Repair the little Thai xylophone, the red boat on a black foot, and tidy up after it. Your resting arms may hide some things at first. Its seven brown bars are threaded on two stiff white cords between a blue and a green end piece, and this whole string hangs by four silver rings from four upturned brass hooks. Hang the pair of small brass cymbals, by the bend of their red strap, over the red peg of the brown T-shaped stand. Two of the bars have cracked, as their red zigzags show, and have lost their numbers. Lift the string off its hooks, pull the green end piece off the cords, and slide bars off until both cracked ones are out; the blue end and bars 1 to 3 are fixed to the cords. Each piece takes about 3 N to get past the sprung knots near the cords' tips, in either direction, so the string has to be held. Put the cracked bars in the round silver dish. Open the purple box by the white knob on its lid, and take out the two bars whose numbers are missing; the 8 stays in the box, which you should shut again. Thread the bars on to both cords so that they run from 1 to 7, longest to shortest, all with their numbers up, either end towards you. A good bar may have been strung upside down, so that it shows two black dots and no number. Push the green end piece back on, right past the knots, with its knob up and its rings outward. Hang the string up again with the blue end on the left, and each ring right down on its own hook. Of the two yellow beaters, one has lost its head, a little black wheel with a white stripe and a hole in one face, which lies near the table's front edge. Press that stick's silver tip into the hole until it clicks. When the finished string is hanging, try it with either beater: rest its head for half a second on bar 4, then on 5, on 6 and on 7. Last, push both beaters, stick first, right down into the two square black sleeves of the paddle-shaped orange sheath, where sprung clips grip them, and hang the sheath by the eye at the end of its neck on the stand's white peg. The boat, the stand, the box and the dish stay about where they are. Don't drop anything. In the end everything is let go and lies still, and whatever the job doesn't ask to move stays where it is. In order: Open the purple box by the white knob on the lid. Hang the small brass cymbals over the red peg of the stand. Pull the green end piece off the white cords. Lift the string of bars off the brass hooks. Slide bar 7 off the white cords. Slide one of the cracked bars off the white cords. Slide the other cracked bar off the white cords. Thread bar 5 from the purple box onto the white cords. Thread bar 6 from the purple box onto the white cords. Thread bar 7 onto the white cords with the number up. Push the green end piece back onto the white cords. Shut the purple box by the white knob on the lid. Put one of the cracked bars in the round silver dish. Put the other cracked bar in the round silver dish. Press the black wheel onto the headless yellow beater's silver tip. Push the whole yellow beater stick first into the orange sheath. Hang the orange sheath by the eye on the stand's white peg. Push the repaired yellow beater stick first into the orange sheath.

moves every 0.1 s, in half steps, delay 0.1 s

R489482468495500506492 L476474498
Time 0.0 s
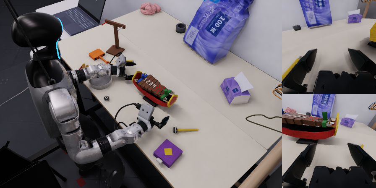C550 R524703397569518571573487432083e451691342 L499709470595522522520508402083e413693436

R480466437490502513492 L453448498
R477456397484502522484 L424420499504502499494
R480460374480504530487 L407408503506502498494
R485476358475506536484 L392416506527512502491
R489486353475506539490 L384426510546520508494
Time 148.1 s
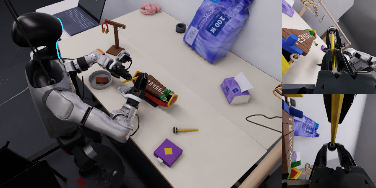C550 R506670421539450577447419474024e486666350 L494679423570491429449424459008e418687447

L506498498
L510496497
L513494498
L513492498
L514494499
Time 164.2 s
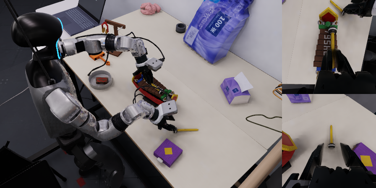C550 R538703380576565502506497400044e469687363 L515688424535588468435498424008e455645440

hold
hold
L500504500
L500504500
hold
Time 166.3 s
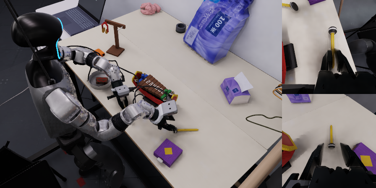C550 R539703380576565502506497400044e469687363 L487712404529575441409501458008e435672454

L508502494498502494492
L504500499
hold
hold
hold
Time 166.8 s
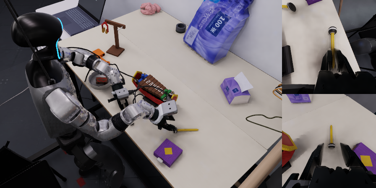C550 R539703380576565502506497400044e469687363 L488714403530573439409504460008e434673453

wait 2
L500498500500500500522
L500498500500500500522
L502494499499502498516
L502492496
L502494496
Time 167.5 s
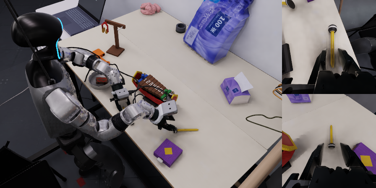C550 R539703380576565502506497400044e469687363 L488714403529574440409503459029e434673453

L503494498
L503496498
L503468500
L501440502
L480434540508494507514
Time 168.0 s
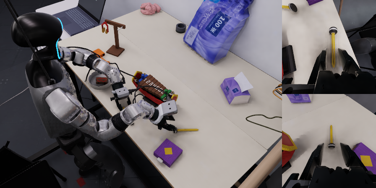C550 R539703380576565502506497400044e469687363 L489711404531574440409505460029e434672455

L458446577516490515513
L444466608523488520519
L438478610524488522513
L437488615524488522514
L440492616524488522509
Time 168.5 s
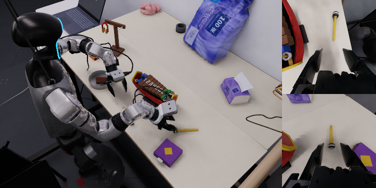C550 R539703380576565502506497400044e469687363 L479702425526586456412502452056e427661464

L441498617524488522511
L442502619524490522508
L444504625526488521510
L445506629526488521507
L444510632526486521511
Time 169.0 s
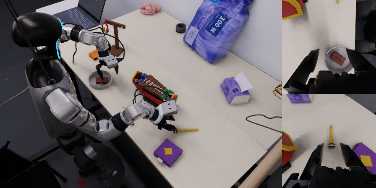C550 R539703380576565502506497400044e469687363 L466701452514596474417498445073e415650470

L443510633526486521508
L444512635527486519500
L444516638527486519500
L446522641527486519500
L446524644526484521500
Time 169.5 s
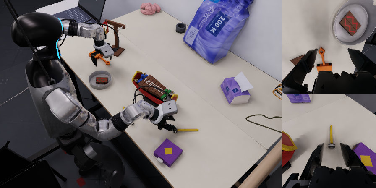C550 R539703380576565502506497400044e469687363 L455703480503600494422498438082e410646470

L453524621522486519500
L461524597516488515500
L473514558510492510500
L481504532506494505500
L486500515
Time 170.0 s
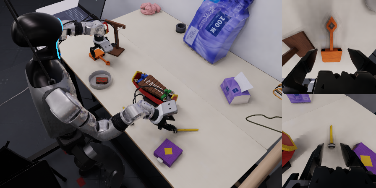C550 R539703380576565502506497400044e469687363 L449708499493600506426499433082e413649470

L490500510
L490498510
L490500510
L492500509
L494500505
hold
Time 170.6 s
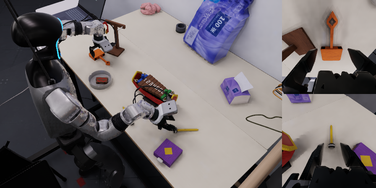C550 R539703380576565502506497400044e469687362 L448708500492599507427499432082e413649470

hold
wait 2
R503522500 L495504506
R506544498 L488508514
R509550498 L484512522
R510544500 L481516524
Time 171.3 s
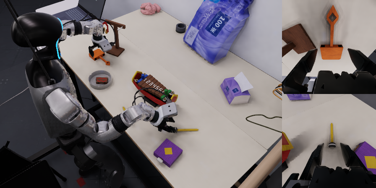C550 R539708380576565503506498400044e468688361 L446708502492599507427499432082e413650470

R507532500 L479518526
R505526496 L478518527
R505514496 L480522523
R502508496 L480524520
R501504494499502498469 L484522515
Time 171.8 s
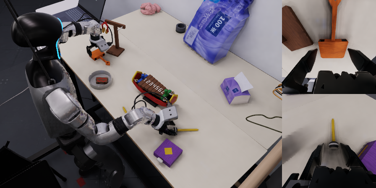C550 R540713381576565503506498400044e467689360 L442713508492599507427499432082e414652470

R501502494499502498469 L488516511
R501502494499502498482 L493510508
R499502496500502500489 L495506504
R500502497500502500489 L496504501
R499502498500502500489
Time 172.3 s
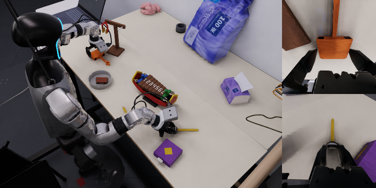C550 R540714380576564503506497400025e467689360 L441715509493599507427499432082e416655469

L497502500
hold
hold
hold
hold
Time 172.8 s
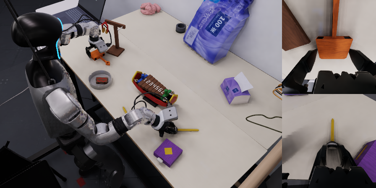C550 R540714380577564503505498400025e466689360 L440715509492599507427499432082e416655469

L500500500500498500476
L500500500500500500476
L500500500500500500487
L500500500500500500487
L500500500500500500486
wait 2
L504484495
L504466489
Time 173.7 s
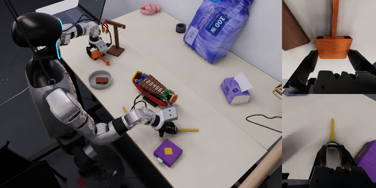C550 R540714380577564502505498400024e466689360 L440715509492599507427499432072e415654469

L513452450
L523444415499504498490
R480476487508480491490 L545442383498518497490
R462450476517462480490 L561444369495530496490
R445422487529438468490 L568440371499536496490
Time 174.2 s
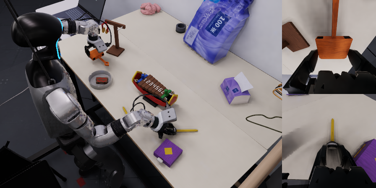C550 R538713378577563508511499401024e464689355 L443705496491599508424498436072e407646470

R444400512541422459490 L566438375500536497490
R440396533547414462490 L562438380502536496490
R438394547549410468490 L561440379502536496490
R434400555547410482490 L558440378502534496490e574470492
R427412553540410497490 L557442379503534498490e590460482
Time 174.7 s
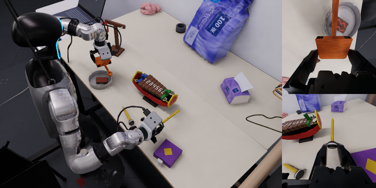C550 R522698381563538568567517428024e454685331 L458692467495599509408499460072e415643469

R420426553530414520490 L546452378500530503490
R417432556521416534490 L541460379499530506490
R414446555505422554490 L535462401500524503490
R413456551494428565490 L526470425498518501490
R416468541481438572490 L514484462498506501490
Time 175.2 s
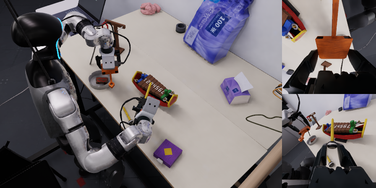C550 R504683396498530595589543488024e468674329 L469681441498599511401499485072e434634463

R418478534475446574490 L507492482
R420486523472456569490 L504494495e498478494
R422490516470464563490 L504494495e495474494
R438492507478476544490 L502496496
R457490500488488527490 L500500497
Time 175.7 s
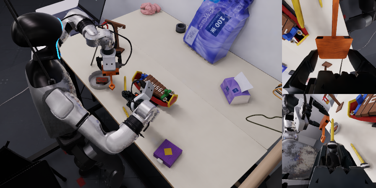C550 R485680404447534578559581505024e482666339 L470680438497599511401498485072e437630460

R483490498497498512490e502490496 L503496498
R496484501e502488493 L503496498
R507484502506502501490 L503496498
R509484506507504500490 L503496498
R512484506506504498490
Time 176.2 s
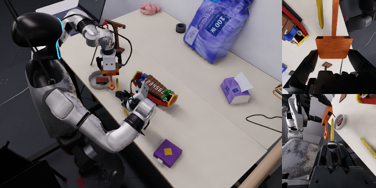C550 R479681403440533573550586503024e483666340 L470680438497599511401499486072e437630460

R514484505508504497490
R511488502506504498490
R506492501
R506496501
hold
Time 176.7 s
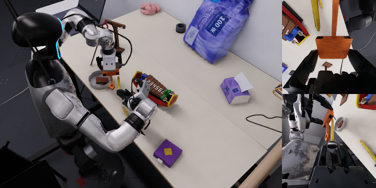C550 R481679404441531575551586504024e483665340 L470680438498599511401499486072e437629459

hold
hold
hold
R498500507504496499490
R497500512507492500490
R498502511507492500490
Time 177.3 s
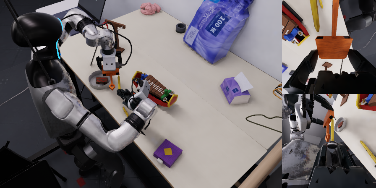C550 R481679404441530575551586506024e483665341 L470680438498599511401499486072e437629459

R498504507
R498502501
hold
hold
hold
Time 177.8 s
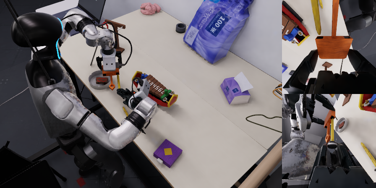C550 R481679405439528574551586509024e484665342 L470680438498599511401499486072e437629459

R497500510
R496500515
R496500528e508492514
R495498536e512490519
R492498546
R491500552
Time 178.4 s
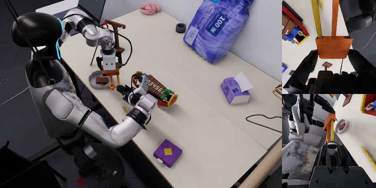C550 R480679411439529573552585510024e486664345 L471680438498599511401499486072e437629459

R492500549
R494500542
R496500531e508492517
R497500522e507488510
R497500512
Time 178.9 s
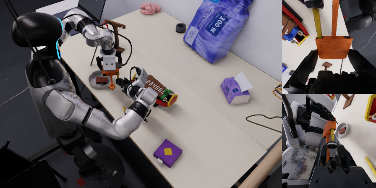C550 R479679420438528573551586510024e487665352 L470680438497599511401499485072e437629459

R499502508
R499500506
R499500506
R499500506
R499500506
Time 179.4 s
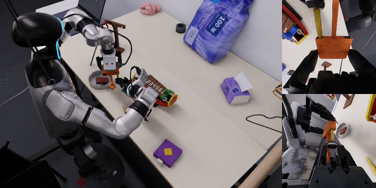C550 R478679420438528573550586509024e488664352 L470680439497599511401499484072e437629459

R499500506
R499500506
R499500506
R499500506
R499498506
R499498506
R499500506
R499500506
R499498506
R499500506
R499500506
R499500506502500499514
R499500506502500499513
R498498501500500500508
L498500504
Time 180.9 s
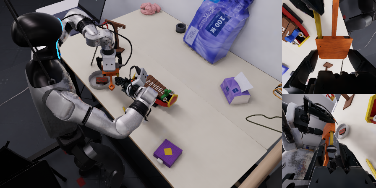C550 R479679421439528574551586510036e488664353 L471680437498599511401499487072e437629459

L498502504
R499496498 L498502504
R514492482
R527486467
R546482445500500493500
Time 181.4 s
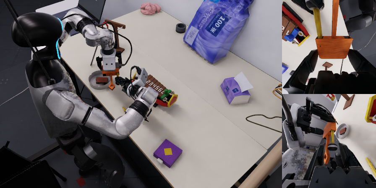C550 R480678419438528574551586510036e488663351 L471680438498599511401499486072e437629459

R554482432500498487500
R551504421509492456506
R543530417516486428506
R525562424521480409506
R518578434524476402500
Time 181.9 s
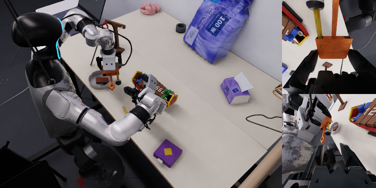C550 R491678403446541574572567516042e486656339 L470680438498599511401499486072e437629459

R513592445525476401500
R517602452527478400500
R514588469521482422500
R514570482517486442500
R511538492507492470500
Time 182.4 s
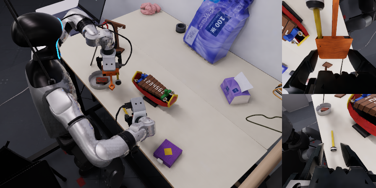C550 R492699391467557575594508535044e475660326 L470680438497599511401499486072e437629459

R506522491500498487500
R502510493
R502508493
R500508493
R500508493
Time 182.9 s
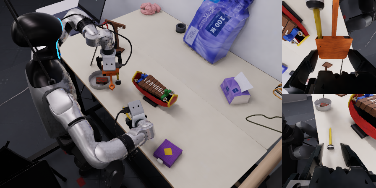C550 R493702391471558576593498537044e474662326 L470680438497599511401499486072e437629459

R498506494
R499504496
hold
hold
hold
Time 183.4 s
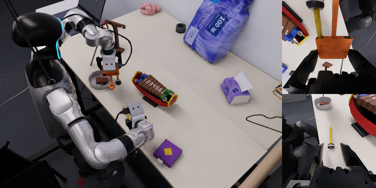C550 R493703390471559576593499537044e473663326 L470680438497599511401499486072e437629459

R498522501 L509496506500482500490
R495542504 L518494514500462500490
R495548506 L530496520500440500490
R495544506 L538498524500428500490
R495534506 L538498517499436498490e529488468
R496526505 L533496510500446497490e524486469
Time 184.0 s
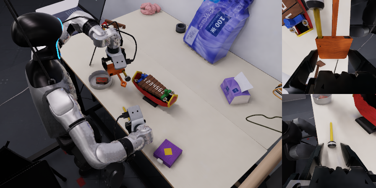C550 R492711391471559576593499536044e473667328 L476680441494599509411499454072e441630456

R498512504 L516498505500470500490
R498506504 L508498504500486500490
R499500506502498499468 L504496505
R499500506503498500468 L504494502
R499498506503498500482 L504494502
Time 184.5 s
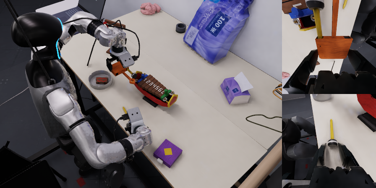C550 R492714391471559575593499536028e473669329 L478680442491599507421498439072e444629453

R498498504503498500490 L504494502
R498498504500500500490 L503496500
R498498504500500500490
R488468497504498495490
R483438490509496488490
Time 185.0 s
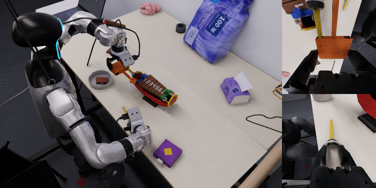C550 R491713391471559575593498537024e472667328 L478680442492599508421498439072e444628453

R473400491519492476490
R472380499529488465490
R477370512541480449490 Le500484493
R486368525552476436490 Le498482491
R501388542556474428490 L496504498
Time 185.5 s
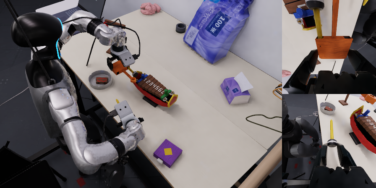C550 R486693388479553582586471541024e468655320 L479679442493599509421500439072e444627452

R513408550555474423490 L498506501
R531440574550476427490
R544470585542480433490
R541500577526488455490
R533522557509494476490
